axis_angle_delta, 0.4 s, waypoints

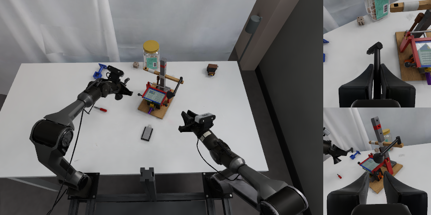R 259 -156 203, 85 48 -22, 39 -85 -34, 23. L 438 143 164, 62 -25 -74, -44 -89 -7, 11. Camera -142 -38 951, 50 -1 -87, -1 -100 1

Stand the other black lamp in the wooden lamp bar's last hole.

right position: -1.1 0.6 -0.7; rotation: -0.90 -0.30 0.33 20.9; gripper: 2.4
left position: 3.2 -6.4 4.8; rotation: -0.91 0.40 -0.11 23.6; gripper: 0.0
